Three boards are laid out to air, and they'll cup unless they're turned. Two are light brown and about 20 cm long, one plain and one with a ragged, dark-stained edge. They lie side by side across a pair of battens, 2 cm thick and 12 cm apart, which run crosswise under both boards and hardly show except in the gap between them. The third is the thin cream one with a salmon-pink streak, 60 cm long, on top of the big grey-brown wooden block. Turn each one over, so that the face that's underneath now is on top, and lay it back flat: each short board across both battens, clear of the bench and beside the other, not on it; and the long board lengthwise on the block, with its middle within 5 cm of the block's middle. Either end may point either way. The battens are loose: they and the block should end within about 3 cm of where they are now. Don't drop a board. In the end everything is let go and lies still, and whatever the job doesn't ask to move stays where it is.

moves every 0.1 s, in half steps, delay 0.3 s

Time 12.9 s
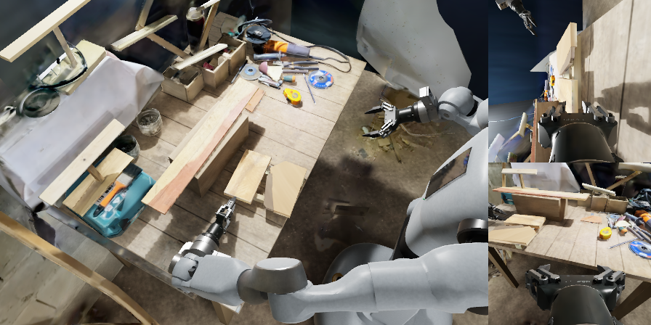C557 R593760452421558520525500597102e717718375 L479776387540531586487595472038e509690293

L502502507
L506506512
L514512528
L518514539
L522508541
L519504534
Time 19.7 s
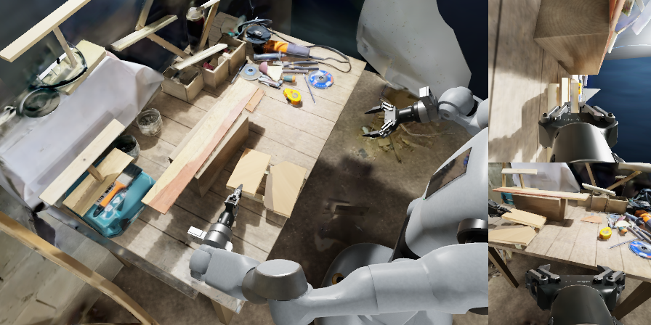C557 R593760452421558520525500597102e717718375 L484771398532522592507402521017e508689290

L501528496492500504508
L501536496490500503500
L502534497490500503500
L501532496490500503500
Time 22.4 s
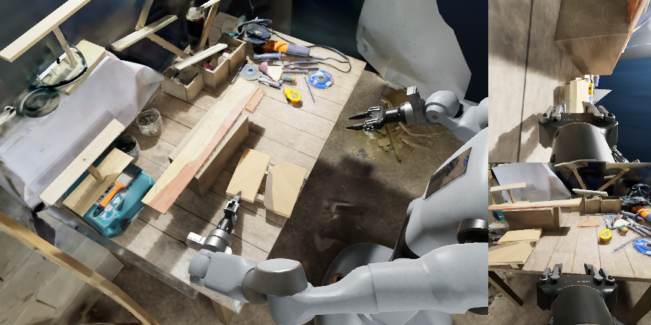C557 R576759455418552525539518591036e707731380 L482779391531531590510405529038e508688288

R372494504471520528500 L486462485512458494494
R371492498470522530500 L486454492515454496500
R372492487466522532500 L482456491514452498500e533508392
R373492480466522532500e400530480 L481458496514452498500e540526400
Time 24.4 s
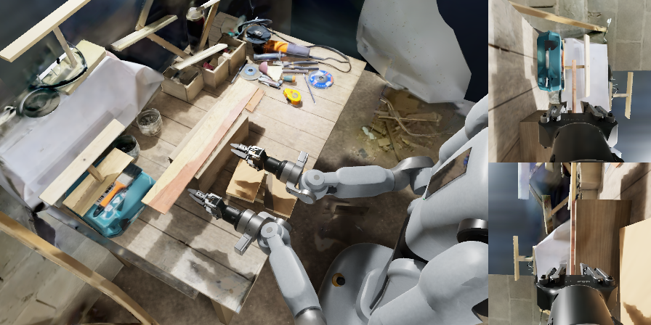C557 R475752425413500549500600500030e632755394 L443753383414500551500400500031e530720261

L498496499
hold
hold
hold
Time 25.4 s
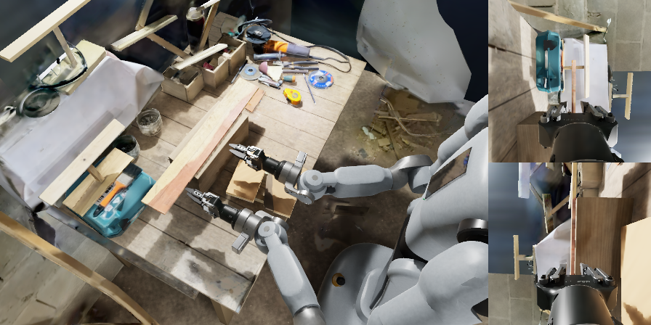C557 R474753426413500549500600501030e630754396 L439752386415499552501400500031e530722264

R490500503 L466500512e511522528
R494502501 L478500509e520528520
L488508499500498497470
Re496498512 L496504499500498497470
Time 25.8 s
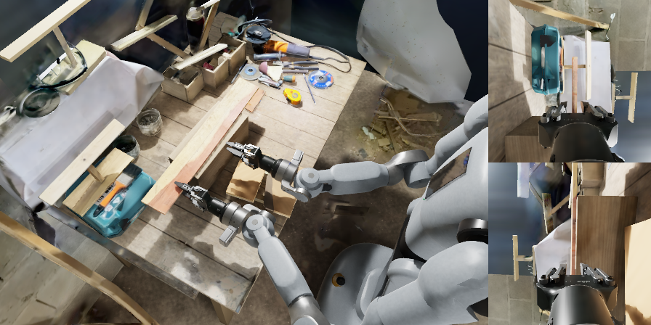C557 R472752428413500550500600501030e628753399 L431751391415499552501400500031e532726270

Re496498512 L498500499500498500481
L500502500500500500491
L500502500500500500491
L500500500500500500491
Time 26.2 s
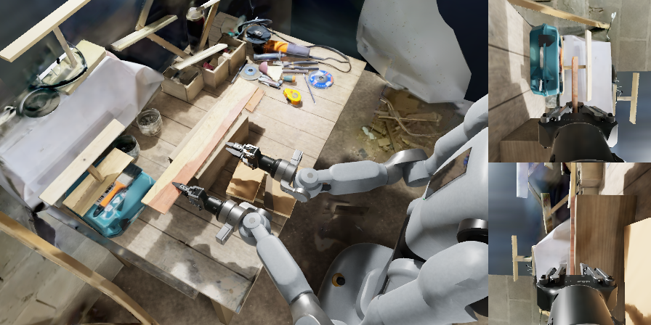C557 R472752428413500549500600500030e627753400 L429752391414500551500400500010e533729272

L504500498
L509500494
L523502490
L534500488e530520480
L540500487e535524476
Re498498513 L542500487
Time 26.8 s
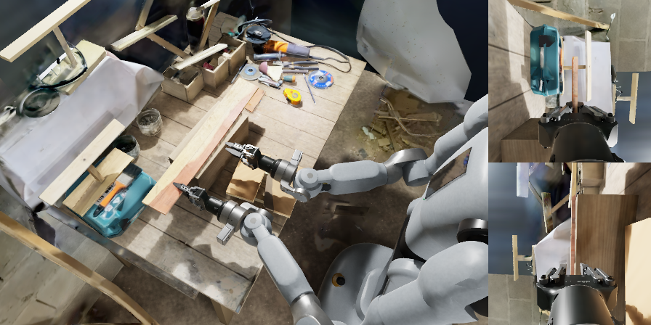C557 R472752428413500549500600501030e627753401 L431752389414500551500400500010e535730271

Re498496516 L539500492
L532500491
L522500494
L515500496e524516495
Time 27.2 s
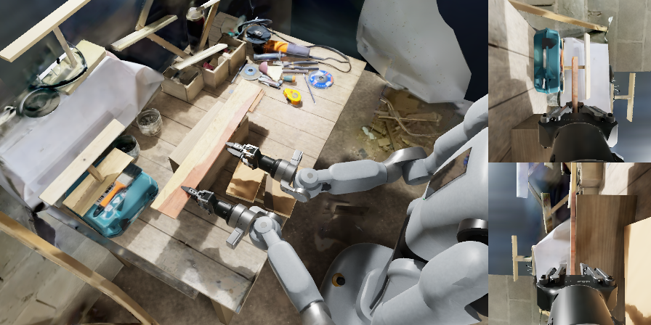C557 R472752428413500549500600501030e627753402 L438753386414500550500400500010e540732266

R500500500500500500470 L508500499e520516500
R500500500500500500470 L504502501
R500500503500500500481 L503500502
R500498503500500500491 L503500502
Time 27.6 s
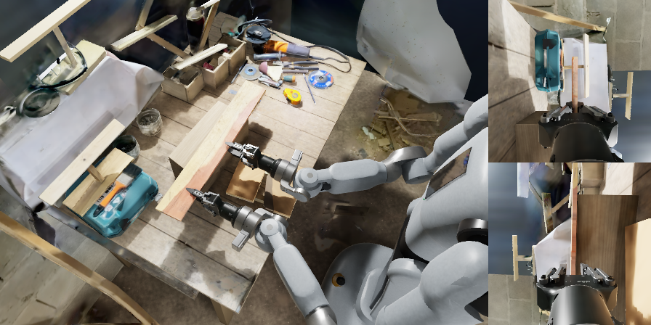C557 R472752428413500549500600501019e627753403 L441753385414500551500400500010e542733264

R502498501500500500491 L503500502
R502500501500500500491
R500500500
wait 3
L502500501500500500525
L502500501500500500525
L508500496500500500521
L516500489500500500506e522512491
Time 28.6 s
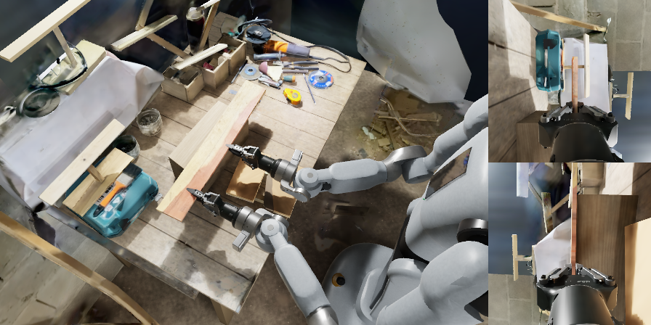C557 R472752428413500549500600500010e627753403 L442753385414500551500400500013e543734264

L532500477e537516478
L546500469
R500486500 L565494456
R500472500 L572490444
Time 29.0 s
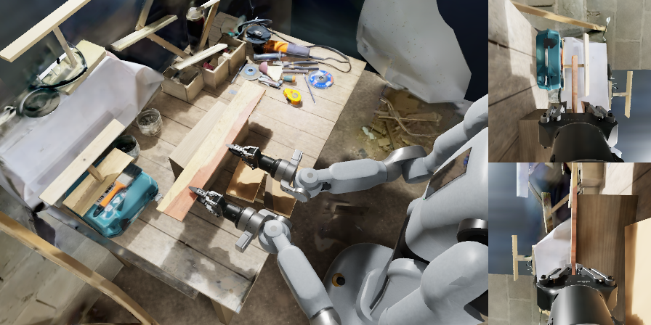C557 R472752428413500549500600500010e627753403 L446753384414500551500400500034e547735261

R505438504509500502491 L575486436e574504435
R508406506519498502491 L572484434e585504436
R514372508532494501491 L557488438
R522356511539492502491 L546484449
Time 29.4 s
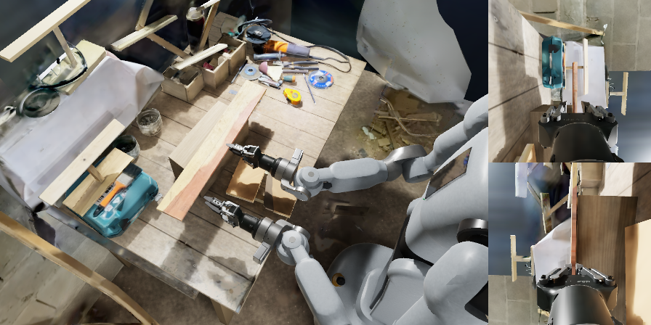C557 R473750428413501550502600502010e628752407 L460752373414500551501400501034e556734250

R526350512544494501491e518488549 L526486465e545496474
R527352510547494500491e517490538 L517492478e547508488
R529360514547498500491 L505496486
R530362520553500500491 L499496494
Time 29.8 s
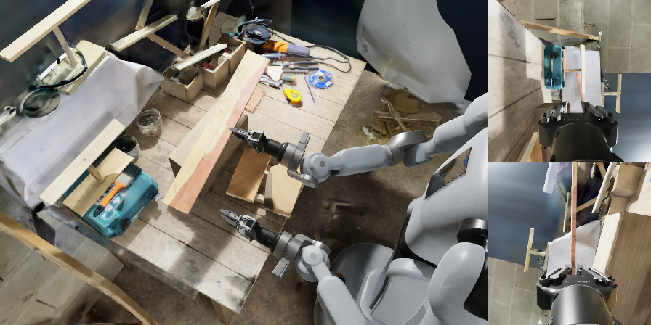C557 R476725431411490545504596529010e630749419 L470750363414500551500400501034e567734240

R528358513556502499491 Le523514510
R529364512557504498491e502468557 Le530518513
R524374511561506496491e502468551 L498502496
R524384515562512494491
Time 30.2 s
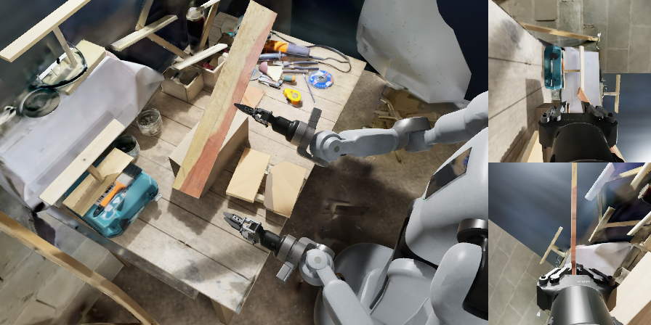C557 R482701434410478539508578562010e632744431 L471750362414500551500400500034e572735239

R521398516565516494491
R517410508566516492491 Le532518514
R510438507566520485491 Le538522516
R505452506566522485491e497462538 L500504497
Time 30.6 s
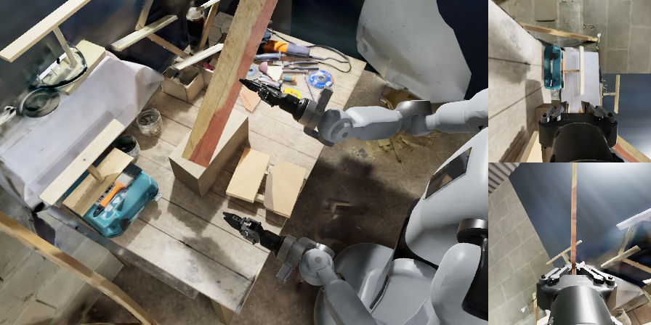C557 R486679437411467533518542589010e632735443 L471750361414500551500400500034e575737241

R497480500564524481491e494472525
R492506501561526478491
R484532498559526474491 Le529516514
R480546500559526472491 Le532518517
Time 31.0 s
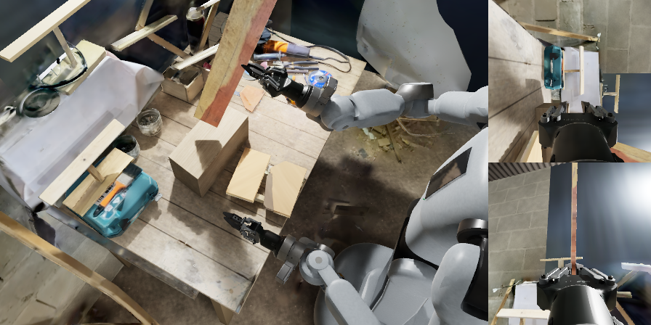C557 R486672438412464530533498594010e632727451 L471750361414500551500400500034e578738242

R475562494557524470491 L500504497
R474570495556524469491e476490502
R470586493551522468491e472498494
R466596489546520469491 Le523512512
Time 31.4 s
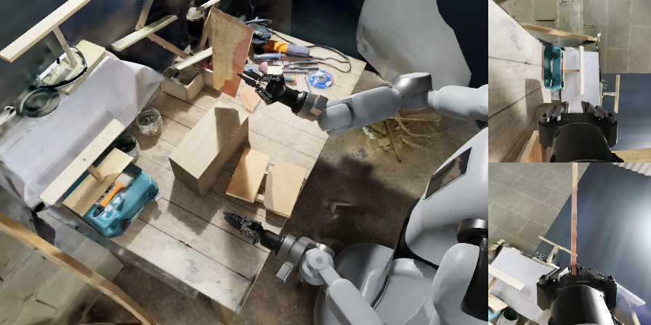C557 R482682438410470532544446572010e628722455 L471750361414500551500400500034e582740244

R464604488542518467491 Le525512514
R462608491540510473491
R476556492524510481491
R478564496522514474491e531684301
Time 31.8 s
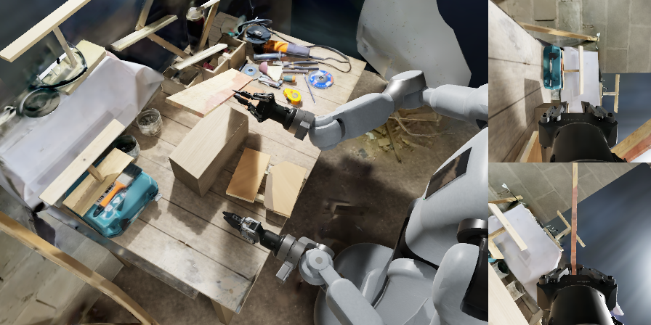C557 R476704437409481537535416541010e624721454 L471750361414500551500400500034e583741244

R470580490529520464491e525702266
R472644511528528449491e513676270
R475698546532536434491e501626301 Le517508510
R480696550526534435491e490580350 Le517508510
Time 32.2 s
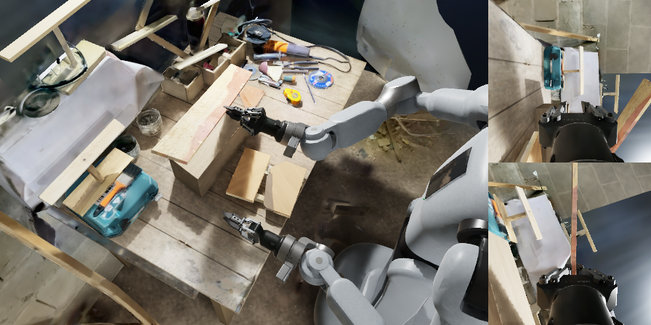C557 R469710427407481531527407526010e620728445 L471750361414500551500400500034e585741245

R483666532519524444491e478542396
R489598512508512469491e480518443
R489532502506504489491
R493500500
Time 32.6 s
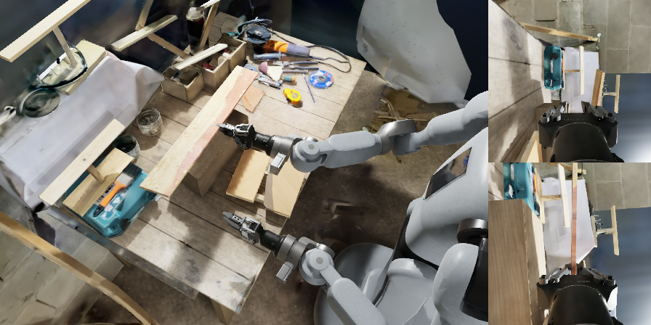C557 R465740432411508545495400507010e619744422 L471750361414500551500400500034e586742246

R497490500
R497486500
R497486500e499502492
R498484499
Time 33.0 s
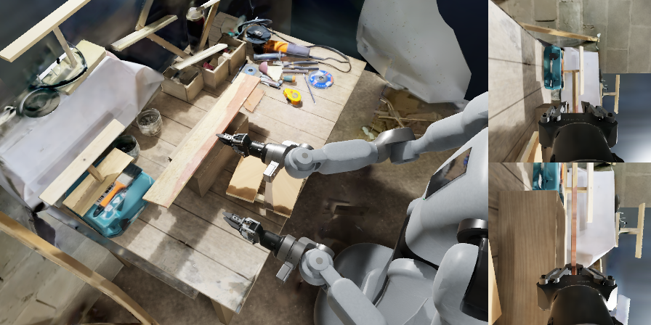C557 R464746433412513546489401505010e617746417 L471750361414500551500400500034e586742246

R498488499
R500492500
R500494500
R500494500
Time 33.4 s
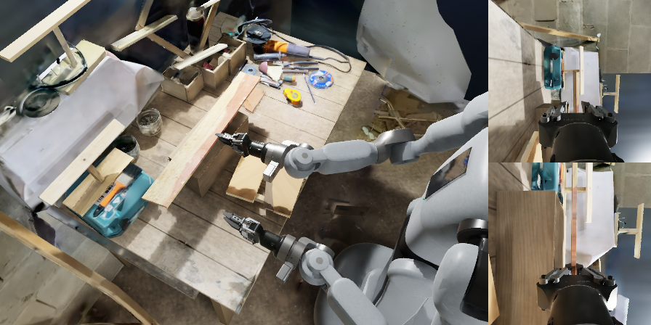C557 R463745433412512546489401505010e617746416 L471750361414500551500400500034e586742246

hold
hold
hold
hold
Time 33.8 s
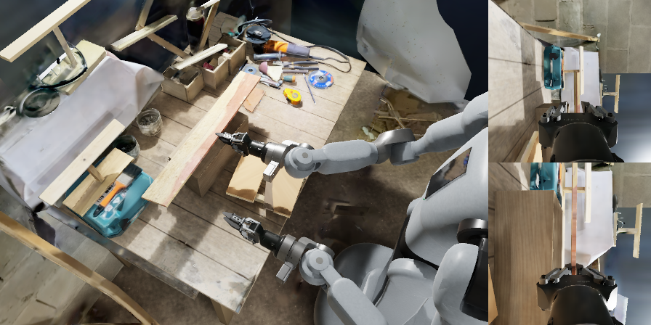C557 R463744433412511547490401505010e617746416 L471750361414500551500400500034e586742246

R500508500497500498491
R500516500495500494491
R500522500494500491491
R497520500494500491491e497506478
R497514500498500493491e498508473
R502514501
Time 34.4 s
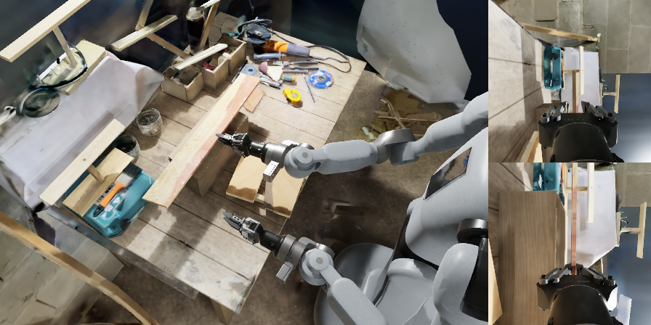C557 R464747433413516546486401507010e617747415 L471750361414500551500400500034e586742246

R503514502498500496514
R502508501498500496511
R499506502496500492511e494500491
R499506502494500488500e489498492
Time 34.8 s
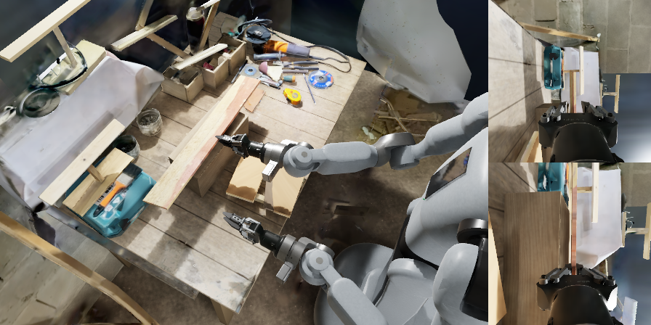C557 R463749432413519546483402508011e616747412 L471750361414500551500400500034e586742246

R502504501487502478500
R500504500481500468500
R506490495485500474500
R521494488488500476500
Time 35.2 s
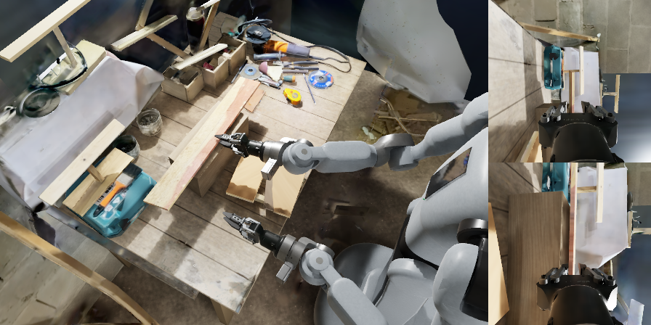C557 R464751432416531545472405514022e614746413 L471750361414500551500400500034e586742246

R524502488492500484500
R516500492496500495500e503504492
R512512494e507508488
R509518494
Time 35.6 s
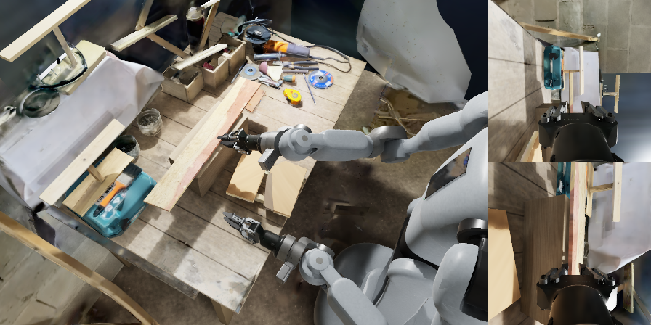C557 R466748431422547541459412522022e609743416 L471750361414500551500400500034e586742246

R506514499
R504514498
R504516498
R506516499
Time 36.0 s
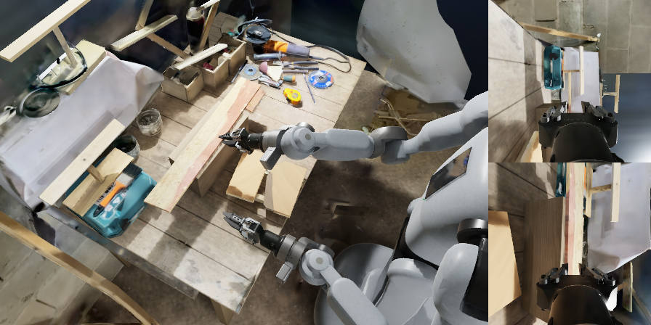C557 R467748430422547541458412522022e609743415 L471750361414500551500400500034e586742246

R503512500
R502508501
R500504500
hold
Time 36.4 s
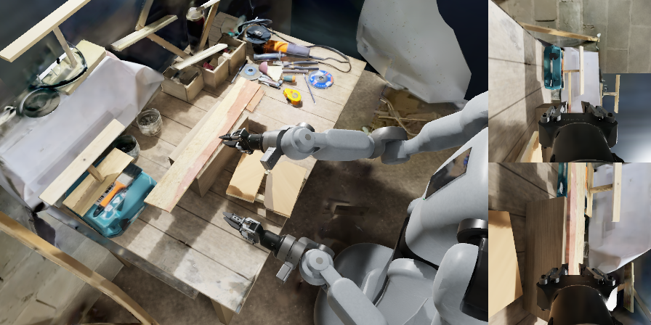C557 R468749430423548541458412523022e609743415 L471750361414500551500400500034e586742246

hold
hold
hold
R509496494500500500507
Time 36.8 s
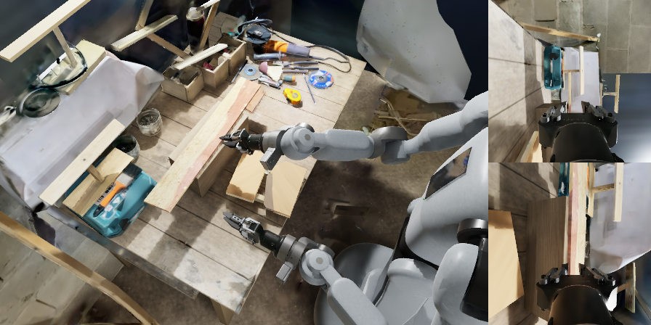C557 R468750430423549541457413523022e610743415 L471750361414500551500400500034e586742246

R520492490500500500507
R542482477502500501515
R560476467502500501512
R560474463500498500515e538524476
R554472468499498502510e534524468
R538480476498500503509
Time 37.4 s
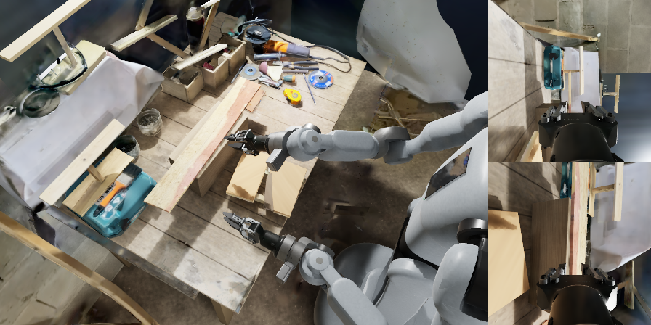C557 R476748426423549541456413523038e613745415 L471750361414500551500400500034e586742246

R524486485
R512494494
R504498498e504506485
Re501504486
